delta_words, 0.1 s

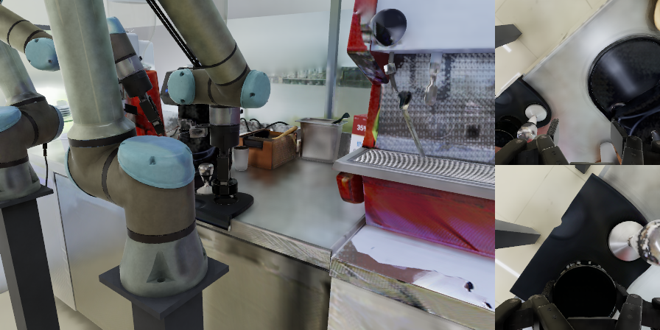R -58 322 888, -1 100 0, 1 0 100, 71. L -261 195 1048, 38 92 9, -23 0 97, 65. Camera 370, 0 28 96, 100 0 0

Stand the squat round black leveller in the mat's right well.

R down 7 close 40 L right 0 close 1
